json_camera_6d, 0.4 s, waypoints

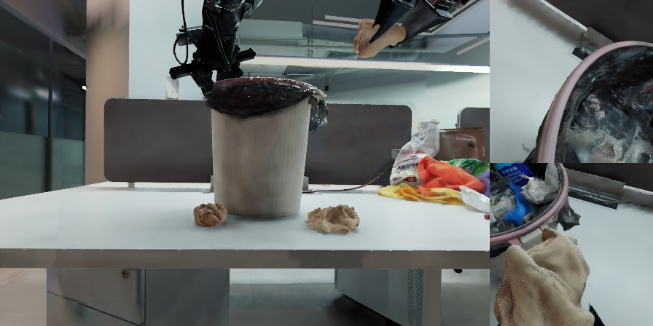R 229 -203 426, -32 53 79, 93 2 36, 42. L -67 -141 535, -20 51 84, 82 -38 43, 21. Camera 112, 2 -100 -1
{"right": {"position": [0.229, -0.203, 0.426], "rotation": [-0.172, -0.849, 0.499, 0.933, 0.021, 0.359], "gripper": 0.042}, "left": {"position": [-0.067, -0.141, 0.535], "rotation": [-0.539, -0.771, 0.340, 0.818, -0.382, 0.430], "gripper": 0.021}}

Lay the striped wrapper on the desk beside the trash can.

{"right": {"position": [0.224, -0.226, 0.428], "rotation": [-0.164, -0.887, 0.432, 0.927, 0.010, 0.375], "gripper": 0.000}, "left": {"position": [-0.064, -0.142, 0.529], "rotation": [-0.527, -0.773, 0.352, 0.827, -0.370, 0.424], "gripper": 0.000}}
